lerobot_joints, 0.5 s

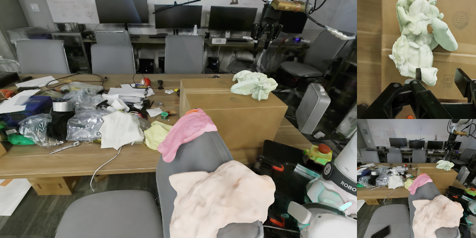R joints -22 -4 -27 -112 0 109 2, 355 -407 486, 2 3 -100, 78 63 3, 50. Camera 303 507 665, 37 -73 -58, -88 -47 3
{"j1.pos": -21.8, "j2.pos": -4.3, "j3.pos": -27.0, "j4.pos": -112.4, "j5.pos": -0.4, "j6.pos": 108.9, "j7.pos": 1.9, "grip.pos": 57}

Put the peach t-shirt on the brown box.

{"j1.pos": -14.1, "j2.pos": -18.9, "j3.pos": -16.1, "j4.pos": -126.3, "j5.pos": -5.7, "j6.pos": 108.8, "j7.pos": 3.1, "grip.pos": 57}
